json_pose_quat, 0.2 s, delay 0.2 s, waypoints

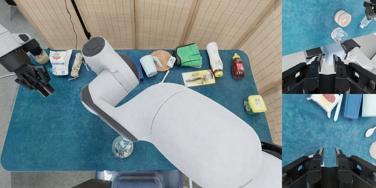R 524 114 173, 8 -13 -99, 41 -90 15, 24. L 425 361 317, -44 -48 -76, 19 -88 44, 24. Camera 236 2 844, 37 3 -93, 10 -100 0
{"right": {"position": [0.524, 0.114, 0.173], "rotation": [0.070, 0.974, 0.212, 0.025], "gripper": 0.024}, "left": {"position": [0.425, 0.361, 0.317], "rotation": [0.246, 0.937, 0.037, -0.244], "gripper": 0.024}}

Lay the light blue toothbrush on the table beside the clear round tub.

{"right": {"position": [0.593, 0.105, 0.142], "rotation": [0.023, 0.988, 0.139, 0.057]}, "left": {"rotation": [0.247, 0.937, 0.038, -0.245], "gripper": 0.023}}
